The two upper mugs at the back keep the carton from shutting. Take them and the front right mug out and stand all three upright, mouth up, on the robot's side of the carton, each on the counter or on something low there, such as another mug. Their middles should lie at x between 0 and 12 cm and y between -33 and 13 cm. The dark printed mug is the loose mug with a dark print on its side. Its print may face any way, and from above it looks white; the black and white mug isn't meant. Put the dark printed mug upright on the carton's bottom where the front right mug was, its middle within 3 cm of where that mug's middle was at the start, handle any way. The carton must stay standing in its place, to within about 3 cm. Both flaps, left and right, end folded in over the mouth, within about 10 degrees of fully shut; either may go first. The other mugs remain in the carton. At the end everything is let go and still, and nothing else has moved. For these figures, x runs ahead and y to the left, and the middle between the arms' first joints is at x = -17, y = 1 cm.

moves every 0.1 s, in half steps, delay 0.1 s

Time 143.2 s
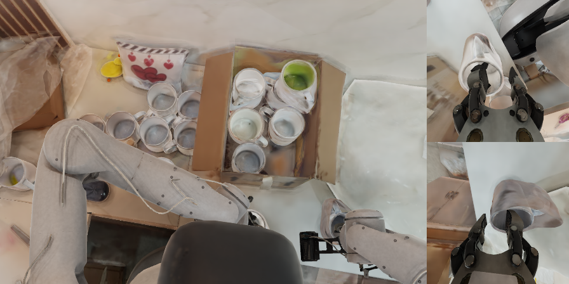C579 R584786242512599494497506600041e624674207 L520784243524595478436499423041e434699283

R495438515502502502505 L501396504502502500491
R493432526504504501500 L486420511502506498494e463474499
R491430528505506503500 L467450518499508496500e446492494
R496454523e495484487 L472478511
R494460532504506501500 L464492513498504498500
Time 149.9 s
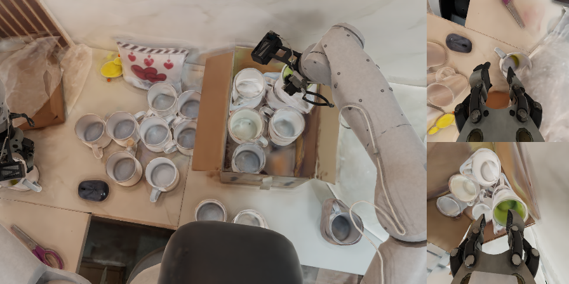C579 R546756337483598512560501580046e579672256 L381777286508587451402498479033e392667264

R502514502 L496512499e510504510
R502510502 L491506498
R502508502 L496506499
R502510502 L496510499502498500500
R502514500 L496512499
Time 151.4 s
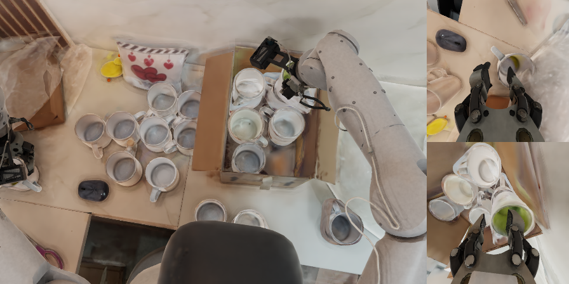C579 R546763337483598512560501580046e579675258 L378784285510587451403498476033e394672267

R502512502 L503510504
R502516500 L502512502
R502510500 L504508501e512504510
R502504500 L505504503e512500510
hold
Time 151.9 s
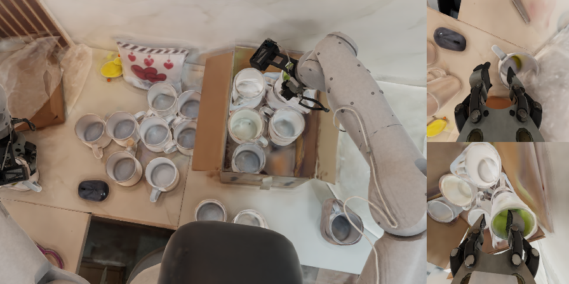C579 R546765337483598512560501580046e579676258 L379786286511587452403499476033e395673268

hold
hold
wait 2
R500500502500500502460 L500500500500498500468
R500498502500500502460 L500498500500498500468
R502498500500502500468 L500498500500500500481
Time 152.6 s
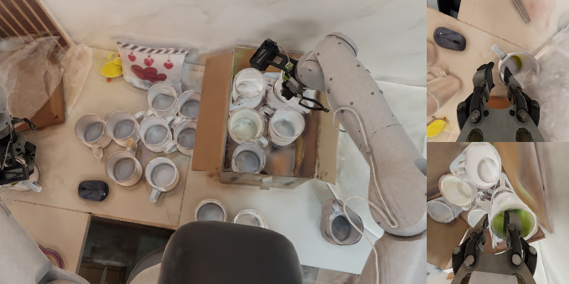C579 R546766337483598512559501580026e579676258 L379786286511587452403499476013e396673269

R504498501500502500482 L500498500500500500494
R502498500500500500481 L500498500500500500494
R502498502500500500481 L500498500500500500494
R502482502 L509484496
R502466502 L519470492
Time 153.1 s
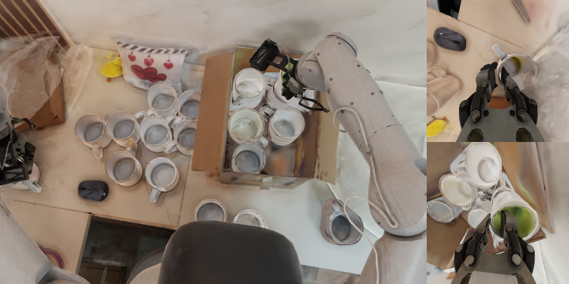C579 R546766336483598512560501580020e579676258 L379786286511587452403499476007e396672268

R500436502 L535458489
R498418500 L543452488e516442489
R494414499 L541456488e519448490
R491426498 L531466490
R491440496 L523474492
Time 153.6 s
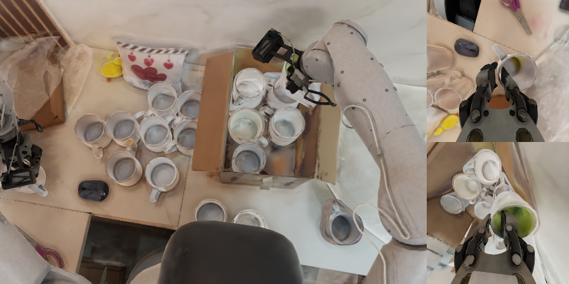C579 R546750335484598511560501580020e580669255 L388776282511587451403499476007e398661265

R493452497 L520478496
R493460497 L510488500
R496468499 L504496501
R496472499
R496476499
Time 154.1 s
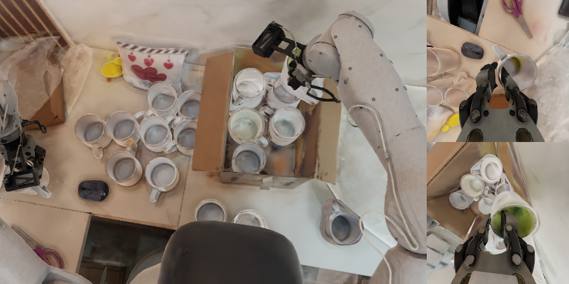C579 R546741334484598512560501580020e580664253 L391773281511587452403499476007e399657264

R494480499
R494482499
R496484499
R496484501
R496484499
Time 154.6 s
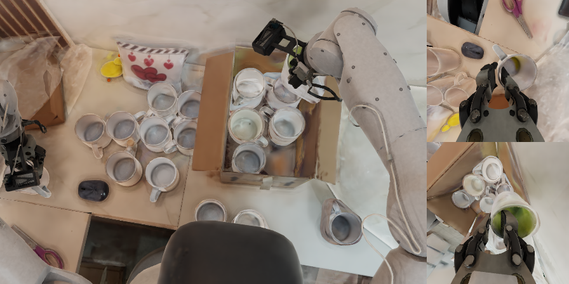C579 R545737334484598512560501580020e580663252 L391773281511587452403499476007e399657264

R496488501
R496492501
R496496501
R496496501
R496496501
R496496501
R498496500
hold
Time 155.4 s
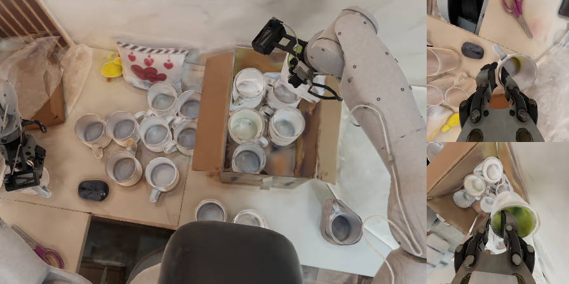C579 R545736334483598512560500580020e580662252 L391773281511587452403499476007e399657264

hold
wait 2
L521490502500492500494
L540482505500484500494
R500498480500496500490 L556476508500480500494
R501496459500490500490 L565472508500478500494
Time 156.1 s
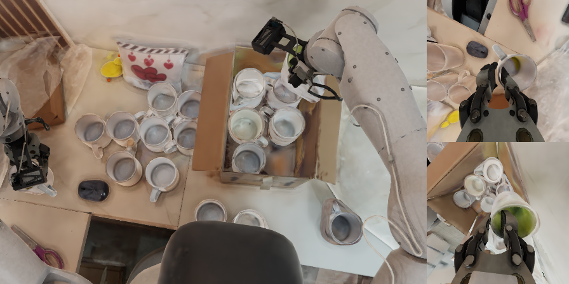C579 R545735333483598512559501581020e581661251 L396771282514587453405498468007e399655263

R505494442500486500490 L567472512500478498494
R510494433500484500490 L565472512502476498494
R509494429500484500490 L565472510502476500494
R507494429500484500490 L567472510502478500494
R507494428500484500490 L567472512502478498494
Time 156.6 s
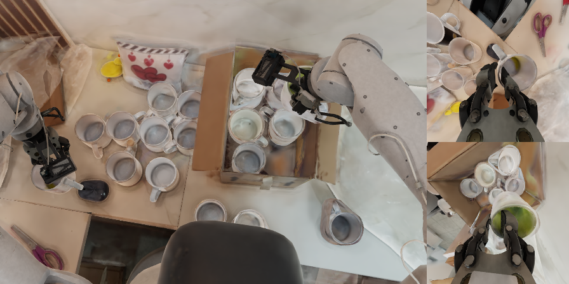C579 R545734317481598509548501588020e590655242 L412764284524587457415497447007e402649260

R507494428502484500490 L567470510500478498494
R507492428502484500490 L567472510500478500494
R507492428500484500490 L567472512502478500494
R505494430500482500490 L567470510502476498494
R505494430500482500490 L567470510502476498494
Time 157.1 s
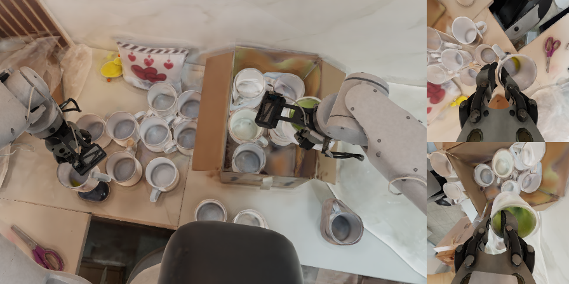C579 R546733299481598506534501594020e600651230 L429757287533587464430497429007e404644257

R505494430500484502490 L567472510502478498494
R507494429500484500490 L567470510502478500494
R507496428500484500490 L567470508500478500494
R505496428502484500490e538518454 L567470508500478498494
R505498430500482500490e539522456 L565472508502478500494
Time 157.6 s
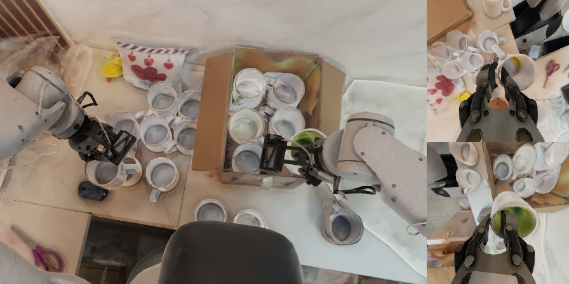C579 R547731280480598503519501598020e609652219 L446750289541587473448498414007e408638253

R501500431500482502490 L565472508502478500494e553466490
R503508430502482500490 L567470508500478500494e561464489
R505516430500482500490 L561474509500476502494
R504528434500482500490 L563474509502478500494
R505536438500484500490 L565472508502478500494
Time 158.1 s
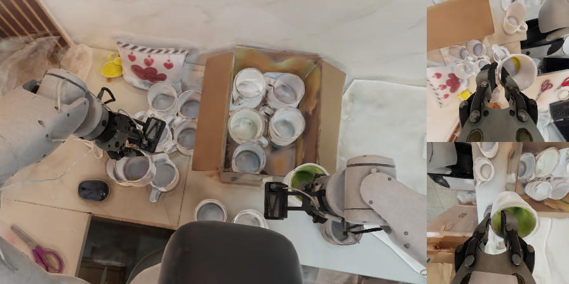C579 R548734262480598500503500600020e617658209 L463743292547587483470498405007e420630250

R502548447498486502490 L565472508500478500494
R502556455498486502490 L565472508500478500494
R500566465498488500490 L565474508502478502494
R497572474498490500490 L564474506502478502494
R499574482496494501490 L564474506500478502494
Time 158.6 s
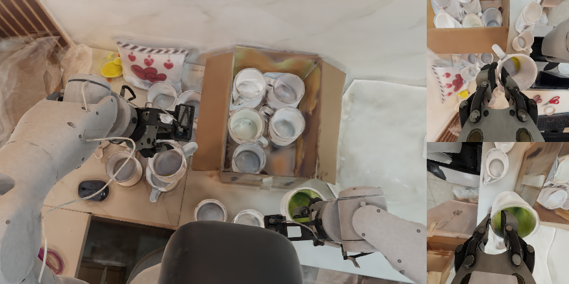C579 R549747252480598499490499600020e622666206 L479736294549587494492498400007e436625244

R497576486496494503490 L565476508500480500494
R498576490496494501490 L567480508502482500494e544494474
R498576488494496501490 L567482508502480502494e534496477
R500578492496496501490e500534533 L571482509502482500494
R500578492496496501490 L571486509502486500494
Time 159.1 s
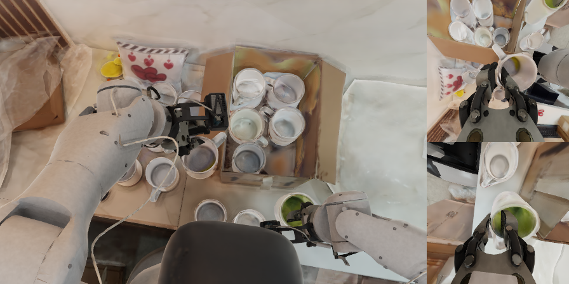C579 R548765251479598498485499599020e623673212 L496731296549587504513498401007e450623238

R498578490496496499490 L571492509502486500494e516504499
R500576490 L571494509500488500494e496504511
R500574490496496501490 L576496506499490496494
R500574490 L577502508500492498494
R500558492 L572512505e510516531
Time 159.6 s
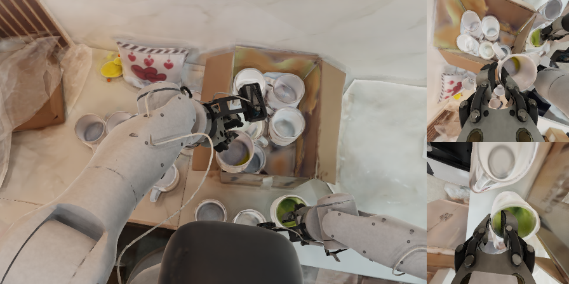C579 R548783251479598497482499598020e622680220 L513729299548587511526498403007e457624237

R500542490 L571516509502498500494e498518543
R499520494498500498523 L574518504
R499508494498500498523 L572520505
R499502496500500500518 L568524506e511530547
R501504496 L569524508e504534554
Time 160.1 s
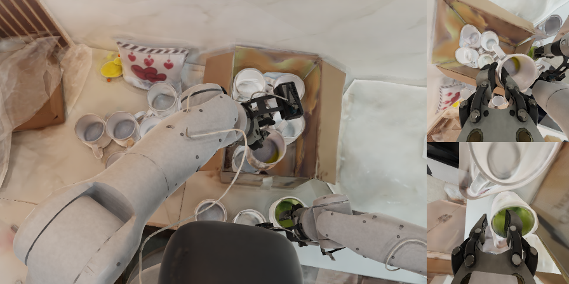C579 R548789251479598496483500598039e620683223 L530734302547587513528500404007e462629244

R501488496 L567530502
R499470496 L560538503
R500476500 L535526500e501530538
R500476502 L516528501e483526542
R500474500 L511534502
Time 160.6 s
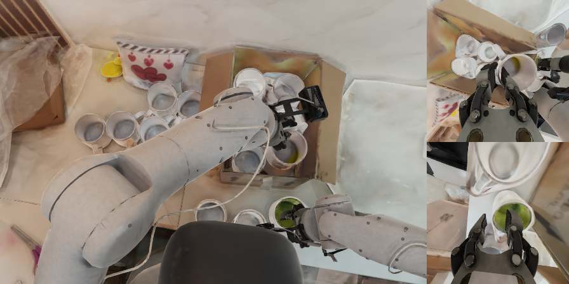C579 R548785250479598496483500598041e621682221 L542742303547587513527500404007e465637254

R498472502 L507538497
R500480502 L506526499
R500482500 L503520504e483520530
R500482500 L503518504e478522533
R500482500 L506514499
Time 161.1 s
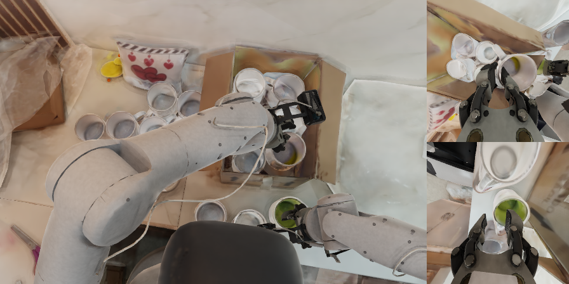C579 R548780250479598496483500599041e622680219 L542749303547587513527500404007e464642260

R500484502 L506512499
R500486500 L505510503
R500488500 L503510504e487514519
R500488500 L502512502e486516521
R500488500 L506508499
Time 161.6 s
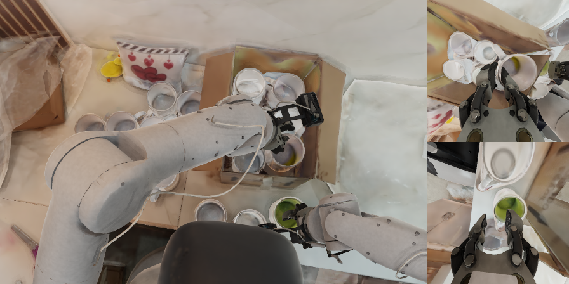C579 R548777250479598496483500599041e622678217 L542753303547587513527499404007e462645264

R500492500 L504504501
L505498503
L505496503
L503496504
L503496504
L503496504
L502498502
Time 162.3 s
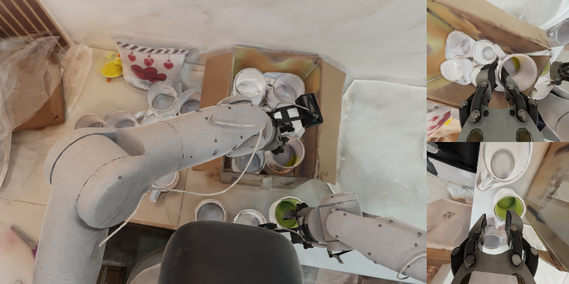C579 R548775250479598496483500598041e622678217 L543754303547587512527499404007e461646265

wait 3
L504502497
L507506495
L509508492498498500494
L507506493
L505508493e494510511
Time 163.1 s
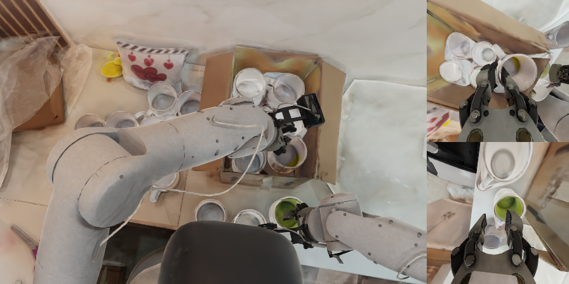C579 R548775250479598496483500598041e622678216 L544754302548587513528498404007e462647265

L505510493e492512514
L506510491
L505506493
L501508496
L503512495
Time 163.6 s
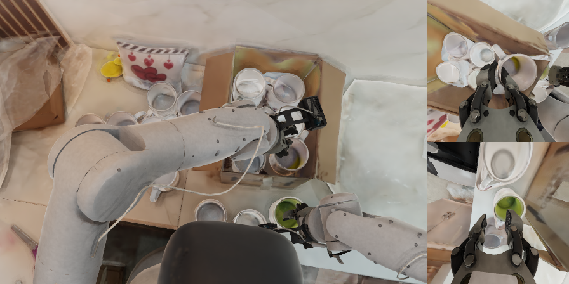C579 R548775250479598496483500598041e622678216 L545756301548587513529498404007e461649267

L503514495
L502516498e492516514
L498516498e491516516
L499514496
L499508496
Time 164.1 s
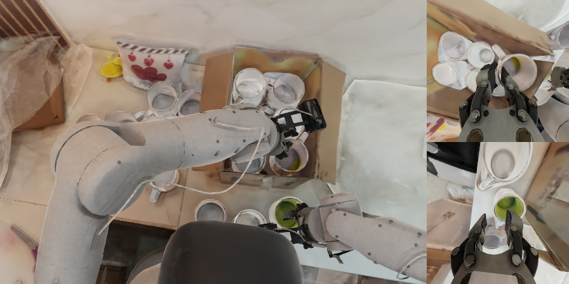C579 R548775250479598496483500598041e622678216 L546759301548587513529498404007e461652269

L500510498
L500512498
L498516498
L498512500e494512509
L498512500e492514512
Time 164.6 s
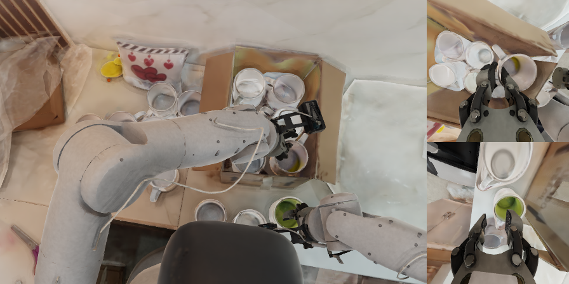C579 R548775250479598496483500598041e622678216 L546762301548587513528498404007e461653270

L500512498
L499514496
L500508498
L500510500
L498514500
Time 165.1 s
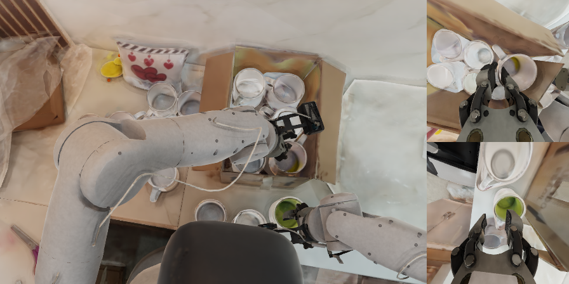C579 R548775250479598496483500598041e622678216 L546764301548587512529498404007e460656272

L498516498
L498512498e494512509
L498510498e494512509
L499512496
L500514498
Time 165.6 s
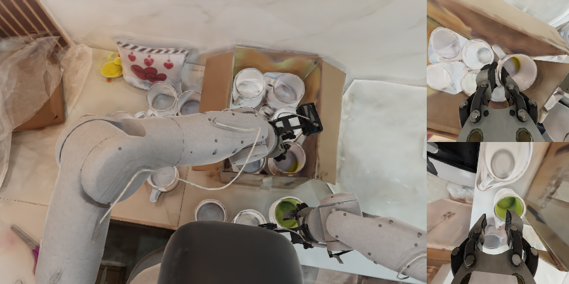C579 R548775250479598496483500598041e622678216 L546767301548587512529498404007e460658273

L500510498
L500510498
L500514498
L498516498
L498512498
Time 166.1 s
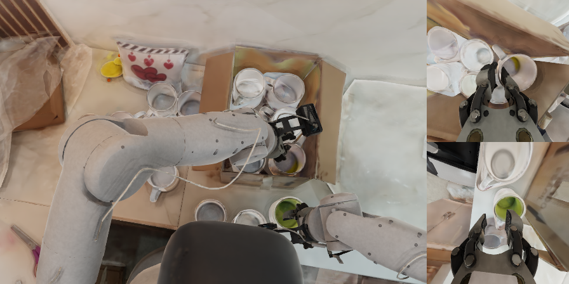C579 R548775250479598496483500598041e622678216 L546769301548587512529498404007e460660274

L498512498e493512507
L498514498e494516509
L499514496
L500508498
L500508498
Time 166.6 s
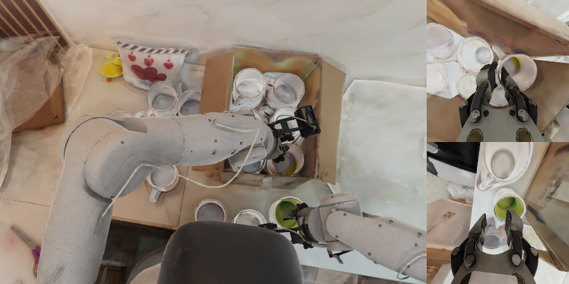C579 R548775250479598496483500598041e622678216 L546772301548587512529498404007e460663275

L500512498
L500516498
L500512498
L499512496
L498514498
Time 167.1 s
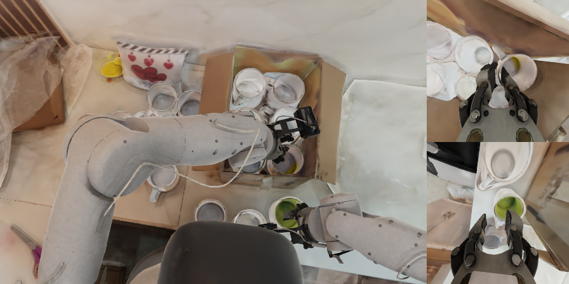C579 R548775250479598496483500598041e622678216 L546774301548587512529498404007e460664276

L497516496e495516507
L498510498e493514507
L499510496
L500512498
L500514498
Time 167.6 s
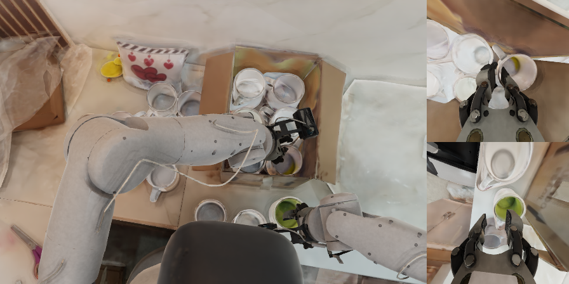C579 R548775250479598496483500598041e622678216 L546776301548587512529498404007e460667277

L500510498
L500510498
L500514498
L497516496
L497512496
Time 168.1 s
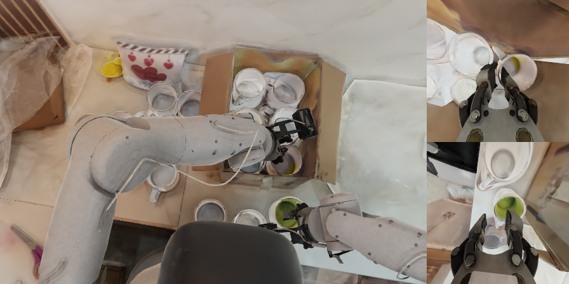C579 R548775250479598496483500598041e622678216 L546779301548587513529498404007e460669277

L500512498e495514505
L500514498e495516507
L499514494
L499508496
L500508498
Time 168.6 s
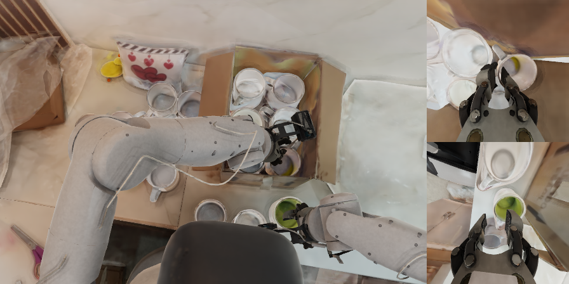C579 R548775250479598496483500598041e622678216 L546781301548587512529498404007e460671278

L500512500
L500516498
L499512496
L499510496
L500512498
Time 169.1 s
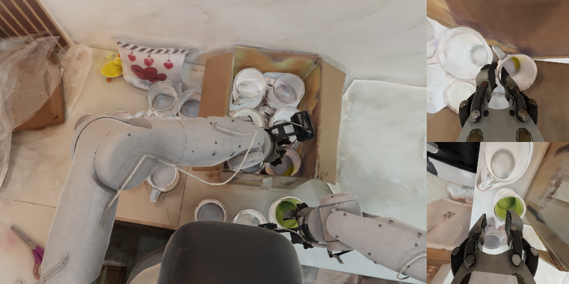C579 R548775250479598496483500598041e622678216 L546783301548587512529498404007e460673279

L499516496
L499512496e495514505
L499506496e493510505
L497506494
L497506494
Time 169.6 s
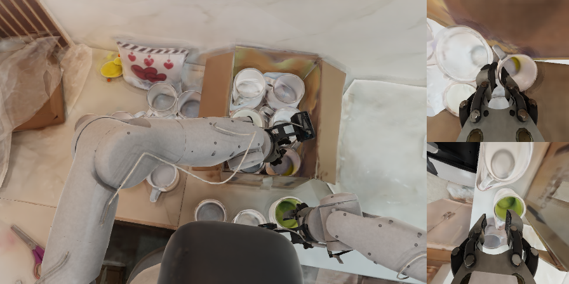C579 R548775250479598496483500598041e622678216 L546785301548587513529498404007e460675279

L497504494
L497504494
L497504494
L497504494
L497504496
L500500500
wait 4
R510486508502502502500 L500500500500500500514
R521472516505504503500 L500500500502500500509
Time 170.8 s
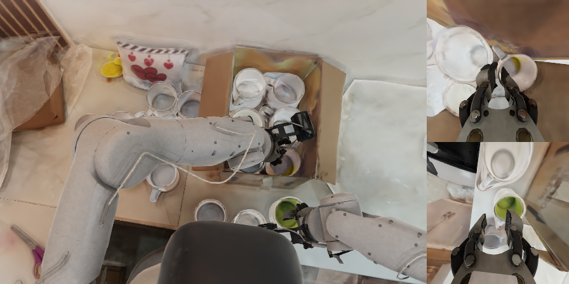C579 R549775250479598496483500598041e623678215 L546785301548587513529498404007e460675279

R529466523509508504500 L500498500502500500506
R529466525511510506500
R530466529514512508500 L501468504
R532468531516514507500 L501440504
R527476527516514509500 L503424506
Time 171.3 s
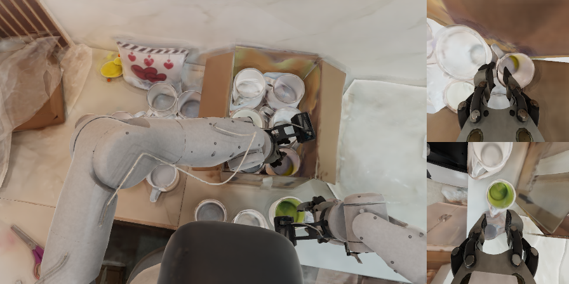C579 R556767256475597506490491599041e627682201 L546782300547587512528498404015e459673279

R520482523514514510500 L503422504e467462498
R520486521512514508500 L502420502e463466499
R513492514509508504500 L504446501
R512496512509508506500 L504446501
R515498515512510508500 L500436500
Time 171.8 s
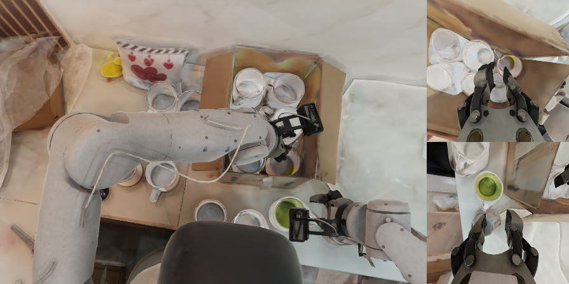C579 R561763261471594519500480598041e628692188 L546766301547587513528499404015e453664278

R518496519514512508500 L505418503
R510498510507508505500 L502446502
R512498512512510508500 L491450494504500491540e457480498
R522498520518514511500 L476442482507502484540e430476497
R515500514512512510500 L484454489506502487540
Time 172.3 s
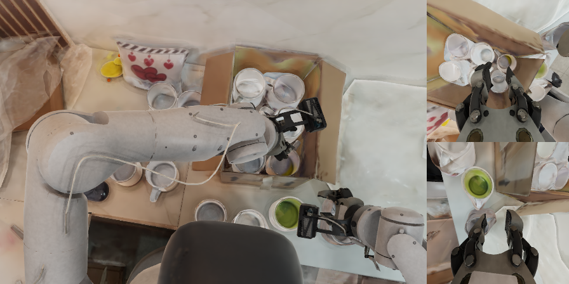C579 R565763265468589532510470595041e626702178 L544752300550585514528499404038e446657276

R514504512510514510540 L472480481511502482540
R519506517516516511540 L456492470517502470540
R521508514519520513540 L437502459516502468540
R518510509519520513540 L437502459516502468531
R516512507519518515537e460526440 L439502458517502470517
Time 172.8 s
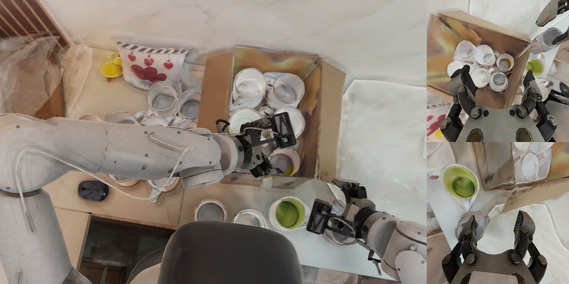C579 R570763270466580549525457587091e619714164 L535746294569568524527507404109e427656275

R513512506519518515522e463514444 L439504458517502470506
R516516501516520511508 L439506456516502468500e418554497
R514516499517520513500 L437510459515500471500e422562494
R510514498519518515500 L436514463513496473500
R510514500519520515500 L437516465515494473500
